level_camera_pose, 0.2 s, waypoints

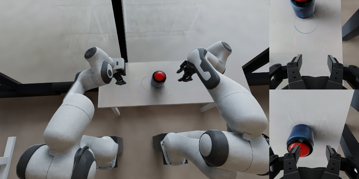R 294 855 414, -41 91 -2, 5 -1 -100, 50. L -75 844 390, 39 92 3, 6 1 -100, 50. Camera 1064, -1 94 35, 100 1 0
R573714353459591498505499400050 L481711348539592503506501400050

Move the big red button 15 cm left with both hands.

R575718357453588498505500400050 L489716351546589503506500400050
